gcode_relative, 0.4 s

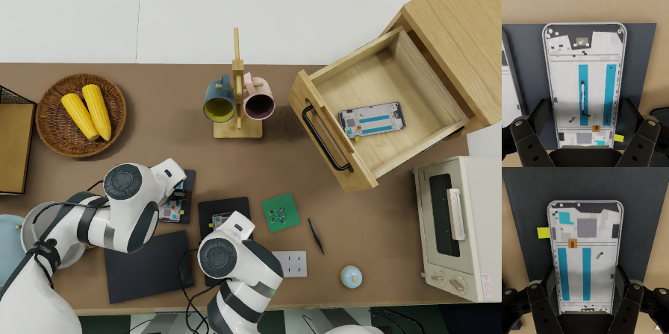R 380 74 14, -1 1 -100, 11 -99 -1, 76. L 519 249 15, -2 0 -100, -9 -100 0, 88. Camera 468 28 873, 16 -4 -99, -2 -100 3

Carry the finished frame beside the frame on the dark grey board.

T1 G91 G1 X-1.0 Y0.3 Z1.4 A0.3 B0.5 C-0.1 S87.6
T2 G91 G1 X0.1 Y0.0 Z25.7
